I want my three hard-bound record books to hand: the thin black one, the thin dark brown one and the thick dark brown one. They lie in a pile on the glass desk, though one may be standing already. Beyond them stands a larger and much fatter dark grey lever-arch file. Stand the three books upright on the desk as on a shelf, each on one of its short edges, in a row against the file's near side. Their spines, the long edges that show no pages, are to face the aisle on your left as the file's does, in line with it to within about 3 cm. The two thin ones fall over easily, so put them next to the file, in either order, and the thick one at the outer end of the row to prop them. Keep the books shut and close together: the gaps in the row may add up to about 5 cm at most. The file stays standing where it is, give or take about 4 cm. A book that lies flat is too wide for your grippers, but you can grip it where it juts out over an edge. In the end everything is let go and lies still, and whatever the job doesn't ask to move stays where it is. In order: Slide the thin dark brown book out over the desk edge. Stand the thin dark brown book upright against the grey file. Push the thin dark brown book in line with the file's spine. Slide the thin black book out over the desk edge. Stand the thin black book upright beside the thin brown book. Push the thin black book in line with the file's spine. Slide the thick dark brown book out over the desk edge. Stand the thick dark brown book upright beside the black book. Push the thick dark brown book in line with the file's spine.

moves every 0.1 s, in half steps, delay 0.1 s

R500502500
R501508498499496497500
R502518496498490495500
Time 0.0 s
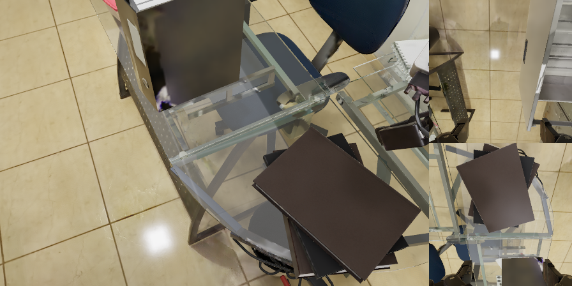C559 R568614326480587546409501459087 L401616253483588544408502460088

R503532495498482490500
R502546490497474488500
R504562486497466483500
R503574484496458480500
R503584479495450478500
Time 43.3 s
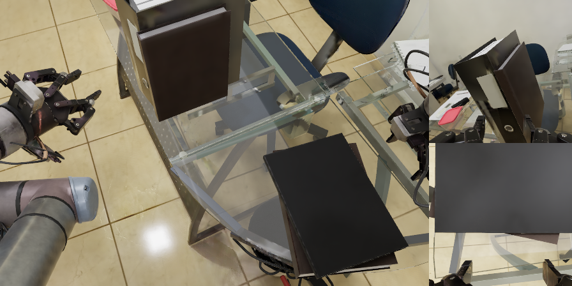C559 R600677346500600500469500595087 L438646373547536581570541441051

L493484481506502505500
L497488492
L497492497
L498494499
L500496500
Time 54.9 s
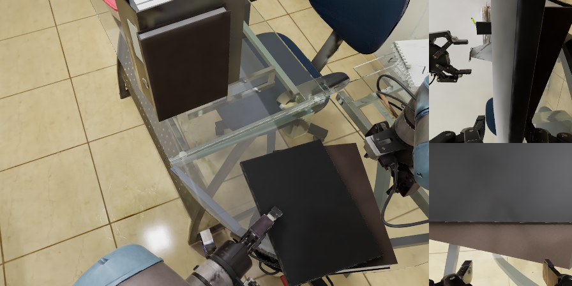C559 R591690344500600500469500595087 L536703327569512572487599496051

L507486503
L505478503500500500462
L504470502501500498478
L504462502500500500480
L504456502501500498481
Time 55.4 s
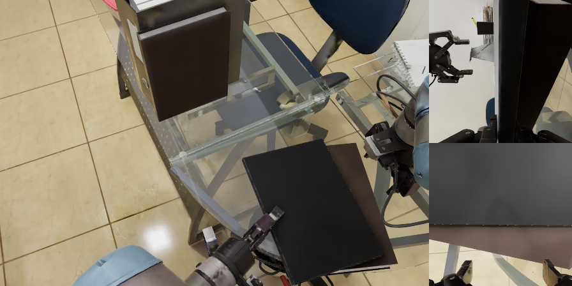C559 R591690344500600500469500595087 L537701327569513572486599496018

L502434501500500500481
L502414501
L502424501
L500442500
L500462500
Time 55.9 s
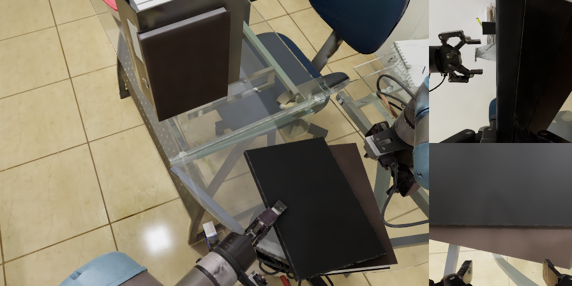C559 R591690344500600500469500595087 L537693327569513572486599495018

L500478500
L500486500
L500490500
L500492500
L500494500
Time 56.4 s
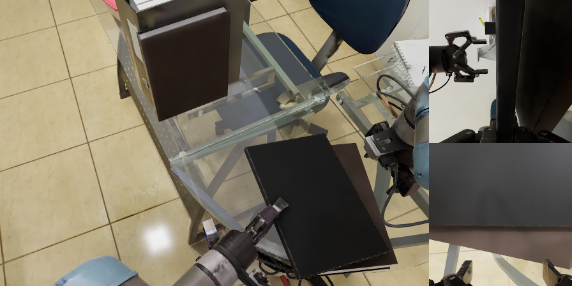C559 R591690344500600500469500595087 L537689327569513572486599495018

hold
hold
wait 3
L481506518500498496490
L426520560499492488490
L342538612497484479490
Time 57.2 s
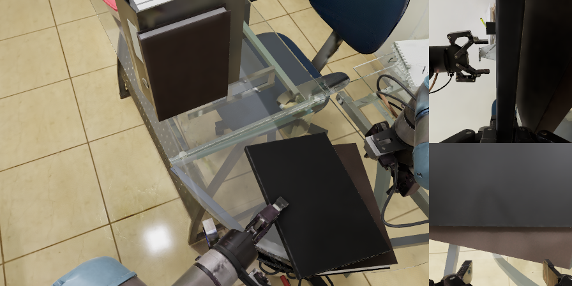C559 R591690344500600500469500595087 L536689328568512572487599496018

L255558653495478469490
L284550629495480473490
L239560626496478471490
L304546585499484479490
L286550577499484479490
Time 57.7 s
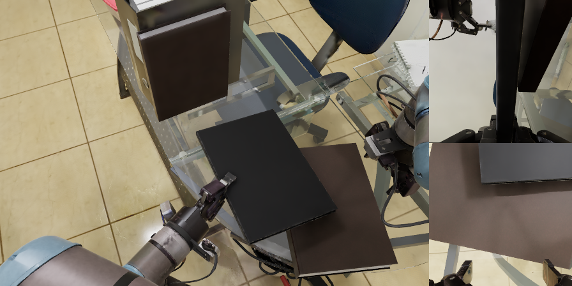C559 R591690344500600500469500595087 L508695346562505578500600493018

L315544557501488483490
L361534539499490488490
L408524523499494493490
L448514511
L475508506
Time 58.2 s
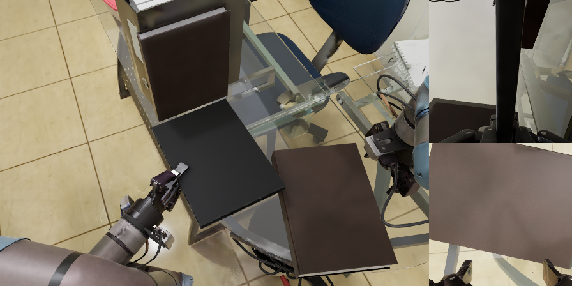C559 R591690344500600500469500595087 L483701354558501582509599493018

L488506503
L495504502
L497504501
hold
hold
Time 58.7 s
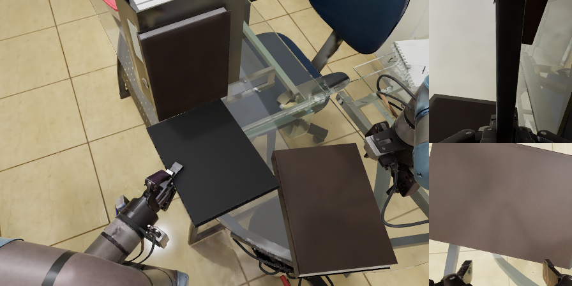C559 R591690344500600500469500595087 L481701355557501582509599493018

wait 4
L499512502492500494490
L498524504483500490490
L497532505477500487490
L494508513466500482490
L491482515457500478490
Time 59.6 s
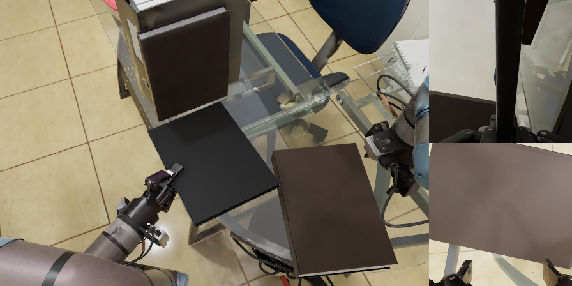C559 R591690344500600500469500595087 L481704355558504582513598485018

L487454523450500475490
L485434528446500473490
L480428533445500472490
L479426536443500471490
L474428541443500471490
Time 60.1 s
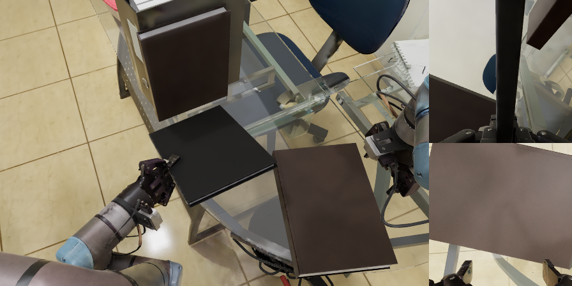C559 R591690344500600500469500595087 L479698359559517579525589463018

L473430545441500470490
L472432551444500469490
L471434553444498469490
L469438556444498469490
L468442560443498471490
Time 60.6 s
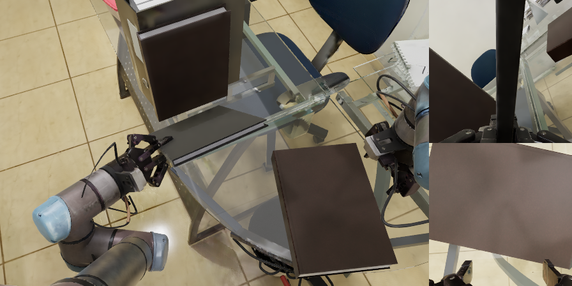C559 R591690344500600500469500595087 L475688367563532571538567436018

L469450556448500474490
L472458551455500477490
L474464545461500480490
L478472538468500483490
L478476538470500484490
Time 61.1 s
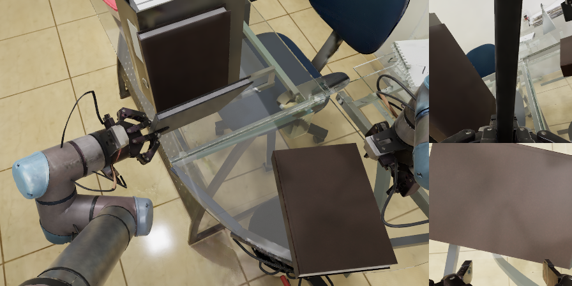C559 R591690344500600500469500595087 L471683375567541562545543422018

L478478538470500484490
L477482540470500484490
L478488538472500485490
L478490538472500485490
L478492538472500485490
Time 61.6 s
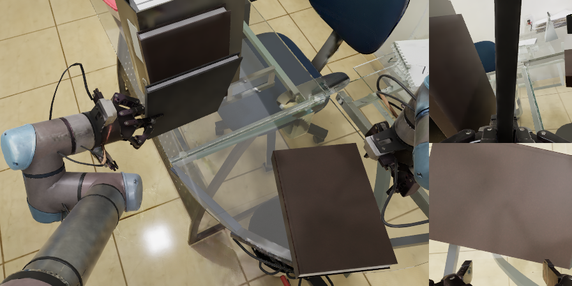C559 R591690344500600500469500595087 L468680380570544556548529417018

L477494540470500484490
L478494538472500485490
L477496540469500486490
L477498540469500486490
L477498540469500486490
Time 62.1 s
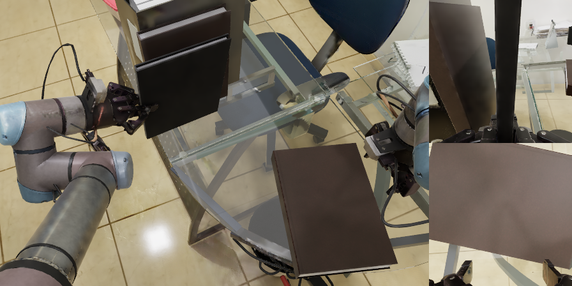C559 R591690344500600500469500595087 L465679386574546549549512414018

L478500538472500485490
L480500533475500486490
L483500527481500489490
L487500518485500493490
L492500512491500496490
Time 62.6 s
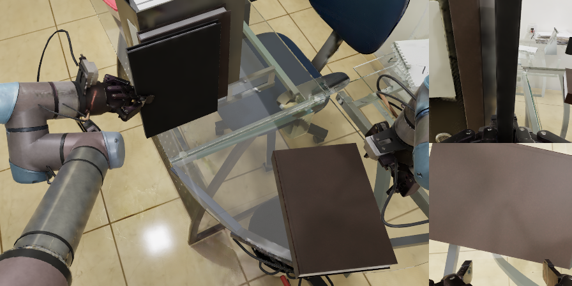C559 R591690344500600500469500595087 L462679392577547542550496413018

L495500506495500497520
L497500503498500499520
L497502501498500499520
L498502499500500500520
L498502499500500500516
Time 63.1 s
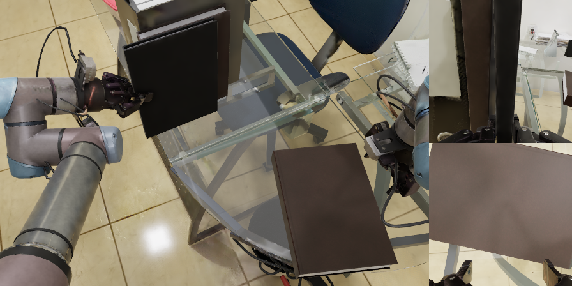C559 R591690344500600500469500595087 L462679393578547541550494413038

hold
hold
hold
hold
hold
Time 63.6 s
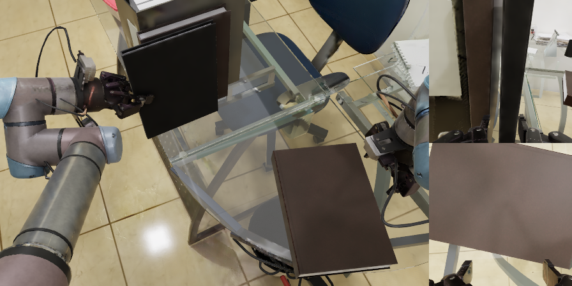C559 R591690344500600500469500595087 L462679393578547541550494413038

hold
hold
L477484492
L454468481
L433454473
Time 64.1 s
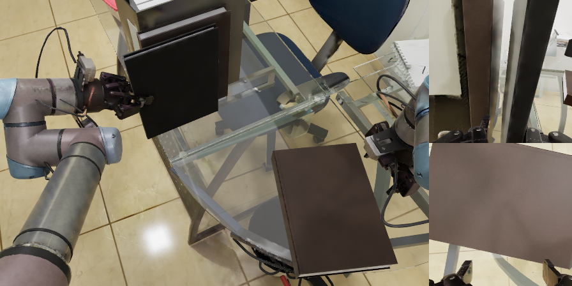C559 R591690344500600500469500595087 L461679392578547541550494413038

L418438467
L435448474500500500462
L454462481500500500462
L475474488500500500462
L487484494
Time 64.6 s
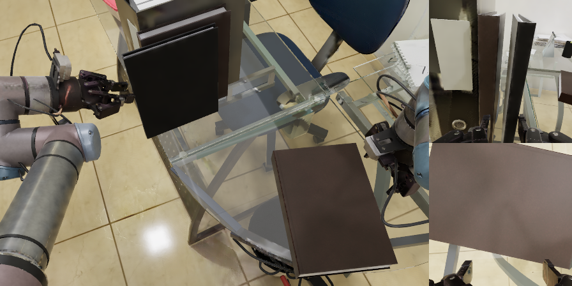C559 R591690344500600500469500595087 L451673388578547541550494413025

L495488497500500500475
L496492498500500500491
L498492499
L500494500
hold
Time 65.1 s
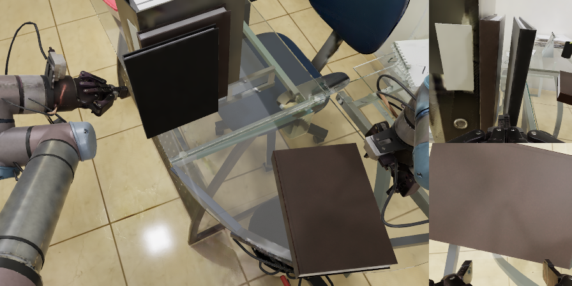C559 R591690344500600500469500595087 L450672388578547541550494413000

hold
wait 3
L512502508
L521502512
L532502517
L534506518
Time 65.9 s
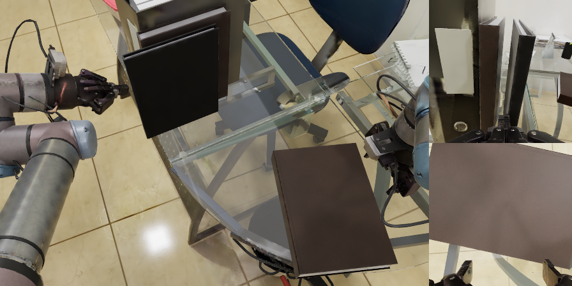C559 R591690344500600500469500595087 L452670389578547541550494413000

L538506518
L540506519
L542506519
L543506522
L543506522
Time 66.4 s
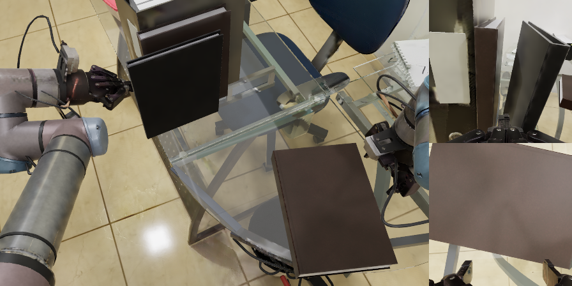C559 R591690344500600500469500595087 L458670392578547541550494413000

L545504523
L539504520
L530506516
L520506509
L478482481505500503500
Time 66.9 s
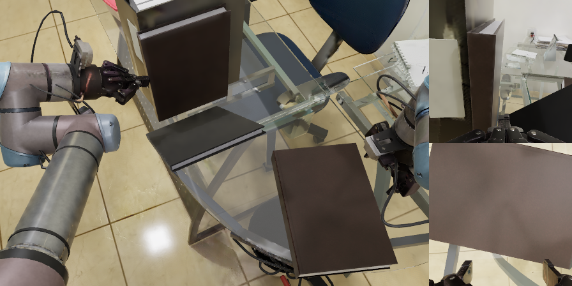C559 R591690344500600500469500595087 L463670395578547541550494413000

L437456455511500505500
L411430421525500514540
L396408397537500519540
L403402376547500526540
L428426398538500522540
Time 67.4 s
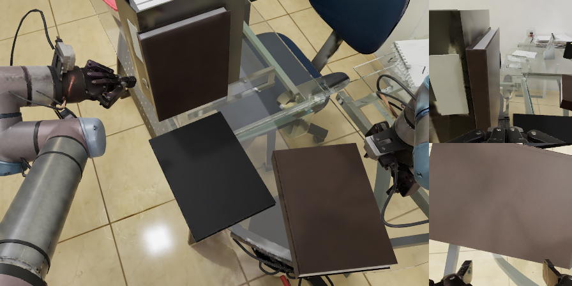C559 R591690344500600500469500595087 L453661385575547546549507413013

L437424389542500524540
L441422380545500526540
L439412366551502528540
L451430391540500523540
L466452422528500515532
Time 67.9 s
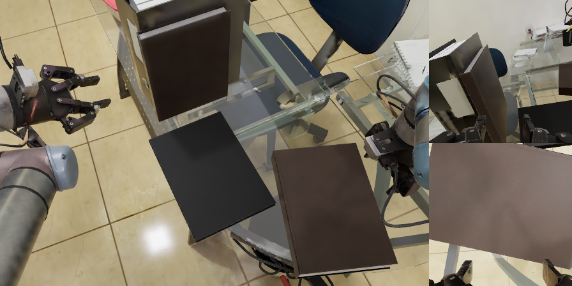C559 R591690344500600500469500595087 L444649370570544556547531417057

L480476453515500509518
L489490475509500504505
L494498489
L496500494
hold
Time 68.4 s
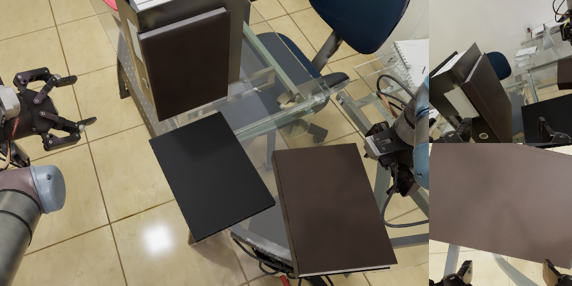C559 R591690344500600500469500595087 L441645362568542560545541421082

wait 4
L503504503
L506516505501502503500
L514532509506502507500
L521554512511504510500
L531576514517504515500
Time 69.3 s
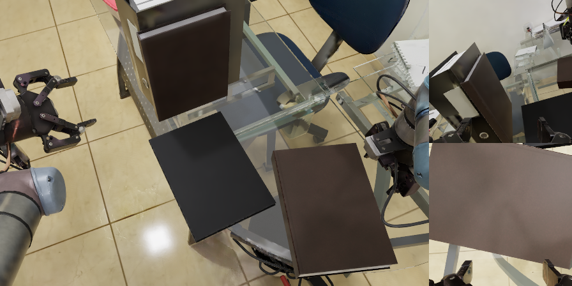C559 R591690344500600500469500595087 L442647362567542561544543421082

L539598516523504517500
L549616514526506521500
L555630510531506523500
L563642503534508527500
L569650494538508528500
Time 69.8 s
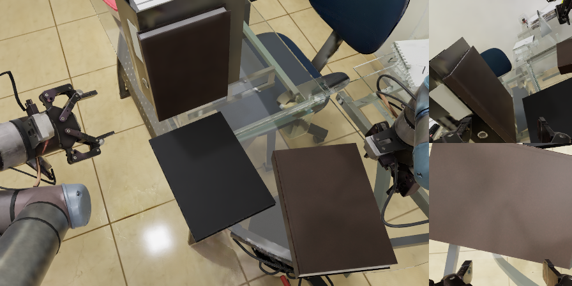C559 R591690344500600500469500595087 L448662364565540564537558427082

L574654484541508530500
L577656472545508532500
L578654459547508533500
L578648446549506532500
L575640433549506532500
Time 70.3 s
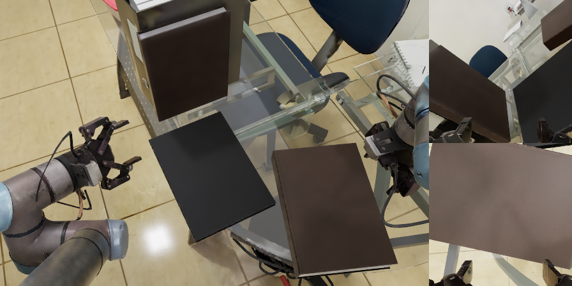C559 R591690344500600500469500595087 L458683362562536570524576439082

L572630421550504530500
L566618409548504529500
L562604401549504527500
L554590393547502526500
L548576388545502526500
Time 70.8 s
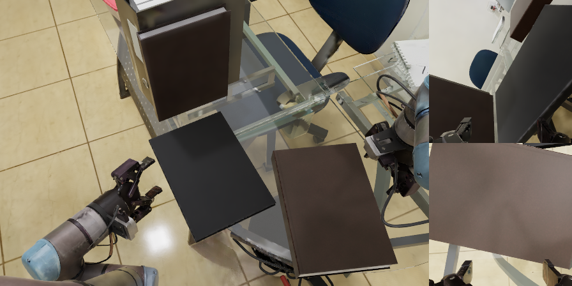C559 R591690344500600500469500595087 L470703349559525577508593463082

L541564387543500522500
L534552388539500520500
L526540393536500517500
L520530399533498515500
L515522410529498513500
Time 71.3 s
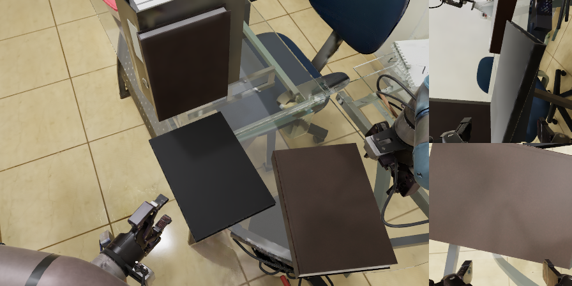C559 R591690344500600500469500595087 L475712332557514581498599484082

L510516421525498512500
L507512437520498509500
L504508453515500507500
L503506470509500504500
L501504483
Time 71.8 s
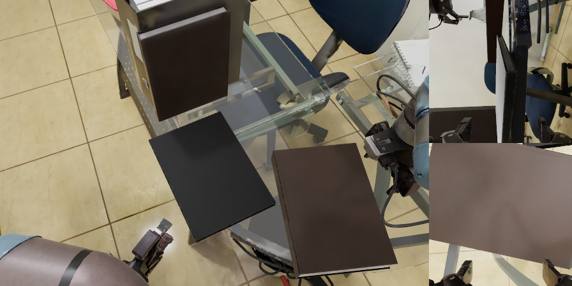C559 R591690344500600500469500595087 L476713322556508583493600495082

L502502490
L501502494
hold
hold
hold
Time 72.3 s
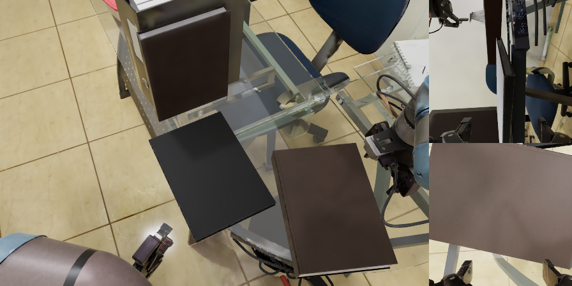C559 R591690344500600500469500595087 L476714321556507583492600497082

hold
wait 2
L509500509500500500467
L519502516500500500467
L529502522500500500467
L536502528
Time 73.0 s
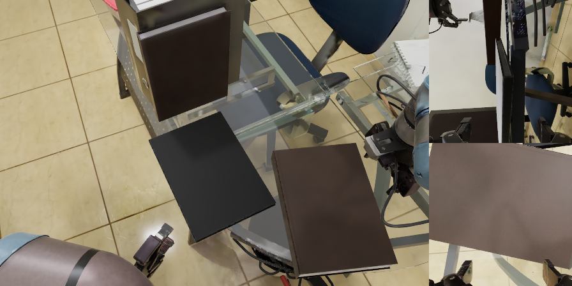C559 R591690344500600500469500595087 L477714321556507583492600496075

L538502531500500500480
L534502527
L533500529
L535500529
L536500532
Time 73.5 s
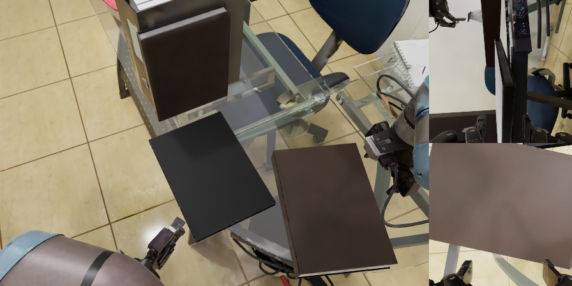C559 R591690344500600500469500595087 L482715325556508583492600496049

L538498533
L538498533
L538498533
L538498533
L533496529
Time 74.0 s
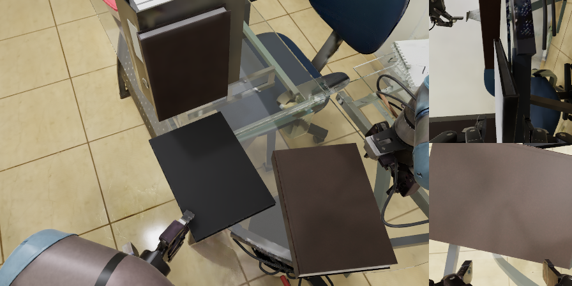C559 R591690344500600500469500595087 L488715330556508583492600496049

L525496523501500498460
L516496514501500498460
L509496509501500498460
L504496506
L503498503500500500464
